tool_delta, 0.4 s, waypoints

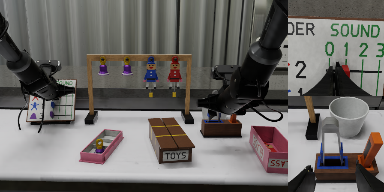R 214 227 723, -1 52 86, 100 0 1, 50. L -308 229 896, -8 43 90, 100 0 9, 0. Camera 323, 0 25 97, 100 0 0

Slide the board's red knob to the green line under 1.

R500500500500500500501 L501497499500500500501
